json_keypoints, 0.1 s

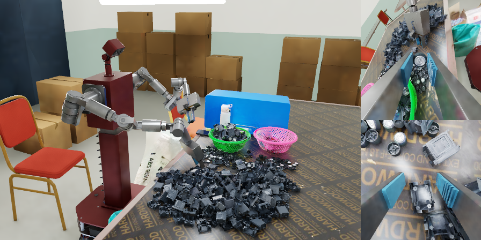R 598 -103 30, 29 33 -90, 76 -65 0, 52. L 482 98 206, 39 -71 -58, -86 -6 -51, 23. Camera 1034 -1616 863, -32 88 -34, 94 34 0
{"right": {"points": [564.1, -142.3, 137.6, 571.0, -79.1, 29.7, 625.6, -126.0, 29.7]}, "left": {"points": [434.9, 184.1, 276.1, 463.2, 97.2, 195.4, 500.1, 99.7, 217.0]}}

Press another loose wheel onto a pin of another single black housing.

{"right": {"points": [563.0, -142.8, 130.5, 571.5, -80.1, 23.0, 623.4, -124.4, 22.9]}, "left": {"points": [435.0, 184.0, 276.3, 473.1, 97.8, 201.4, 490.3, 98.9, 211.5]}}
